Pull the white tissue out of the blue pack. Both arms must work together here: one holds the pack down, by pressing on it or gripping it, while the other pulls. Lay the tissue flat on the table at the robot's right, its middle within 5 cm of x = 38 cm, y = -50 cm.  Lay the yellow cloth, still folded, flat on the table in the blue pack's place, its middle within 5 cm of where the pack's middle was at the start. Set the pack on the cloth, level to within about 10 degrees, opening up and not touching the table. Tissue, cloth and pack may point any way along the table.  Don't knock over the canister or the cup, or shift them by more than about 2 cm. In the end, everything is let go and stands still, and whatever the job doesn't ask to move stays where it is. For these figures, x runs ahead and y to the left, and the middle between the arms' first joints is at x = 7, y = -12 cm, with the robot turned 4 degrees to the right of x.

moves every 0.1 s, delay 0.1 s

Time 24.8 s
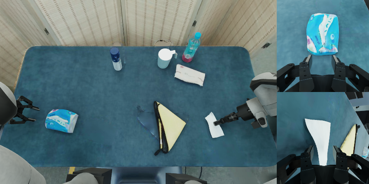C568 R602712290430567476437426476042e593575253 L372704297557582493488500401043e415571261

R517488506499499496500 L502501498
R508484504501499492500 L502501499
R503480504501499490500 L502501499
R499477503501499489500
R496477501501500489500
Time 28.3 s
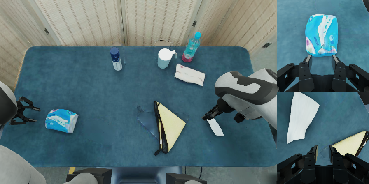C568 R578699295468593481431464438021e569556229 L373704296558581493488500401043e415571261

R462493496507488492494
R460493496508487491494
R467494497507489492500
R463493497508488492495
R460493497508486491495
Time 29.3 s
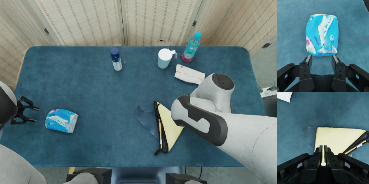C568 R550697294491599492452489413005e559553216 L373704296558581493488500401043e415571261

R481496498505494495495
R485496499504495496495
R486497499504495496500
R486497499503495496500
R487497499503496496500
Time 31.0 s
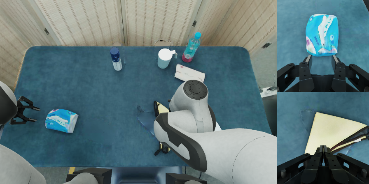C568 R539695294499600500463500407001e556553212 L373704296558581493488500401043e415571261

hold
hold
hold
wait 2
R501516500
R501531500
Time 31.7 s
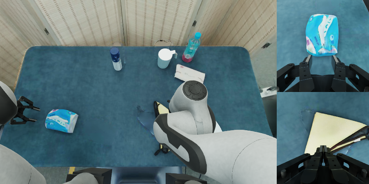C568 R539695294500600501463501407001e556553213 L373704296558581493488500401043e415571261

R501534499
R500540499
R499540501
R499537503
R498533503
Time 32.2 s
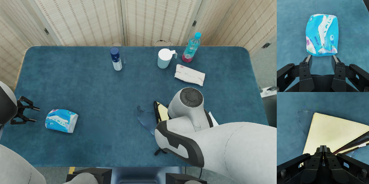C568 R539705292501600502464502407001e556554222 L373704296558581493488500401043e415571261

R499528504
R499524505
R500521507
R501517508
R500516508
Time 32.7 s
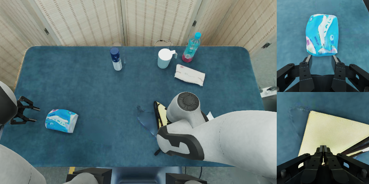C568 R539712291500600501464501407001e557556231 L373704296558581493488500401043e415571261

R500516507
R500517507
R499518506
R499515506
R499513506
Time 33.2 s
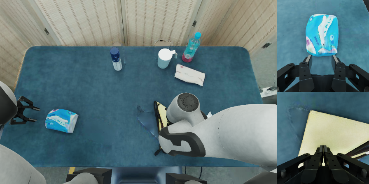C568 R539715292500600502464502407001e558558235 L373704296558581493488500401043e415571261

R499511506
R499511506
R499511506
R499511505
R499510505
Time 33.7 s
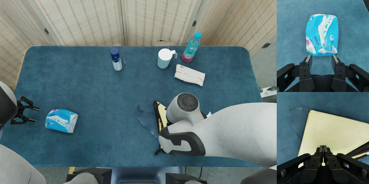C568 R539715293500600502463502407001e558558236 L373704296558581493488500401043e415571261

R499510503
R499509501
R499509500
R500508500
R500508500
R500508500
R500508500
R500508500
R500508500
R500508500
R500508500
R500508500
R491507500
R483507500
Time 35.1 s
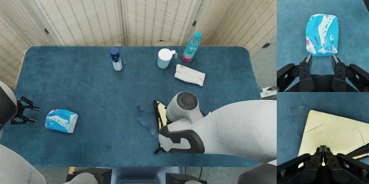C568 R539715293500600502463501407001e557559237 L373704296558581493488500401043e415571261

R468507500
R456507499
R461508498
R458507497
R458507496497500499499
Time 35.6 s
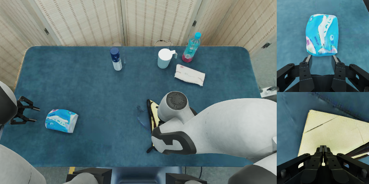C568 R527715295499600503463502407001e554559238 L373704296558581493488500401043e415571261

R464507496497500499499
R460507496496500499499
R458507496496500498499
R464507496496500498499
R459507496497500498499
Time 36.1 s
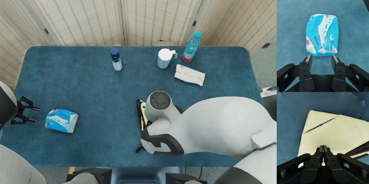C568 R512715295499600503463502407001e549561240 L373704296558581493488500401043e415571261

R457507496497500499499
R463507496497500499499
R460507496496500498499
R458507497496500498499
R462507497497500498499
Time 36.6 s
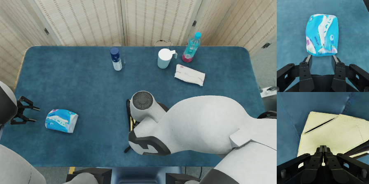C568 R498715295499600503463502407001e543563242 L373704296558581493488500401043e415571261

R458507497497500499499
R456507497497500499499
R463507497497500498499
R460507497497500498499
R457507497497500498499
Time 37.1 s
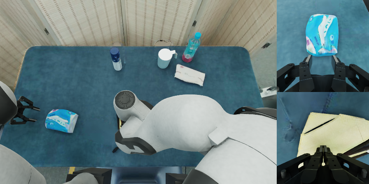C568 R483715295498600503463502407001e538566244 L373704296558581493488500401043e415571261

R462507497497500498499
R459507498497500498499
R456507498497500498499
R462507498497500498499
R458507498497500499499
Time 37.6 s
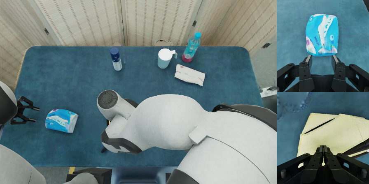C568 R469715295499600502463502407001e532569246 L373704296558581493488500401043e415571261

R456507498
R461507498
R460507497497500498499
R459507497497500498499
R461506498498500498499
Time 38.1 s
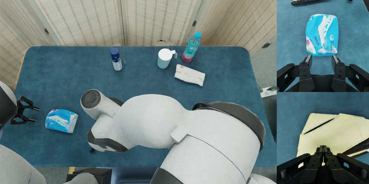C568 R455716295499600502463501407001e526573247 L373704296558581493488500401043e415571261

R463506498
R475507498
R486507499
R495494499
R499481499
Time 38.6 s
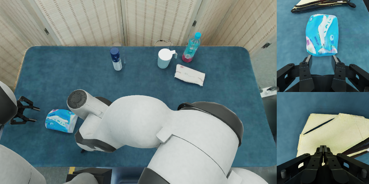C568 R446715295499600502463501407001e522576248 L373704296558581493488500401043e415571261

R500469498
R501458497
R491462493500498506514
R481470488502496512510
R475481484503494518518
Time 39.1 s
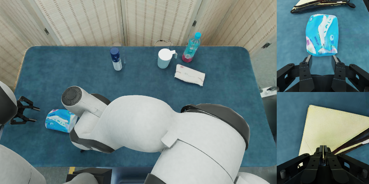C568 R441707296495600504463502407013e523574246 L373704296558581493488500401043e415571261

R474490482504492520509
R477493483504492520518
R481494486504493518510
R484494489503493515508
R491496493502495510500
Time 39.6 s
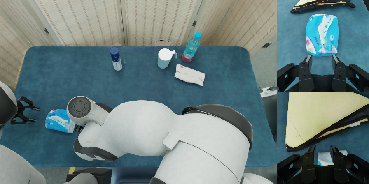C568 R430705291471595510469500405032e524574246 L373704296558581493488500401043e415571261

R492497495502495508511
R492497496502496507511
R492497496502496507508
R492497495501496507500
R493497496501496507500
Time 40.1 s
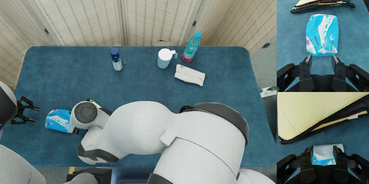C568 R426705289462592511472500404043e524575247 L373704296558581493488500401043e415571261

R493497497502496507500
R495498498502496506500
R498498498501497504500
R500498498501497502500
R502497499
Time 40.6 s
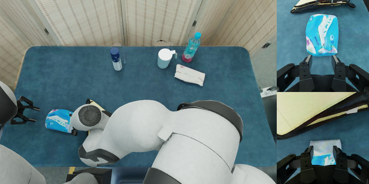C568 R423705288456589512474500403042e523576249 L373704296558581493488500401043e415571261

R503496500
R503497500
R503497500
R503497500
R503497500
R503497500
R503497500
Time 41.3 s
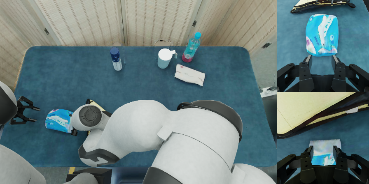C568 R423705289455589512475500403042e523576249 L373704296558581493488500401043e415571261

R503497499
R503498499
R502498499
R502498499
R501498499
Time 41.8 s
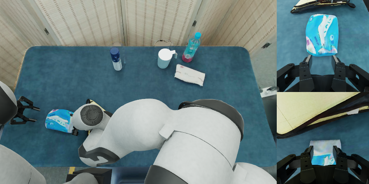C568 R424705289455589511476500403042e523577250 L373704296558581493488500401043e415572262

R501498499
R501498499
R501498499
R501498499
R501497499
R501497499
R498508500 L501511502
R496516501 L502520503500501500500
R495520502 L502524504
R494525502 L500529503
R493526503 L498529502
R491524504 L496527501499501502500
